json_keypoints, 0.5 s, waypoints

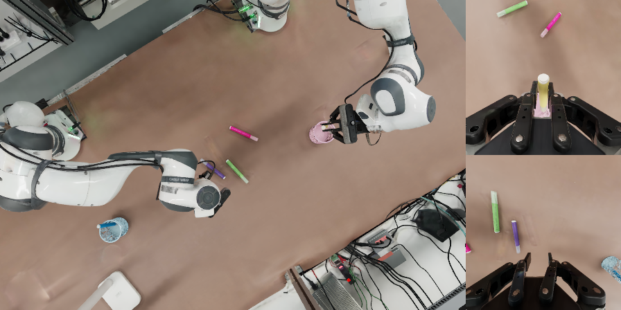R 451 -129 125, -17 -15 -97, 36 -93 8, 40. L 527 392 244, -28 -47 -84, -93 36 10, 14. Camera 476 29 1382, -4 2 -100, 53 85 0
{"right": {"points": [470.7, -110.4, 242.3, 439.8, -100.8, 122.9, 461.5, -156.9, 128.0]}, "left": {"points": [560.4, 448.1, 344.2, 511.1, 398.1, 245.4, 543.0, 385.6, 241.8]}}

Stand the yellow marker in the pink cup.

{"right": {"points": [431.8, 4.4, 189.5, 446.4, 36.0, 70.8, 458.4, -22.9, 71.8]}, "left": {"points": [573.5, 477.4, 316.7, 526.4, 414.8, 225.3, 543.8, 404.9, 225.3]}}
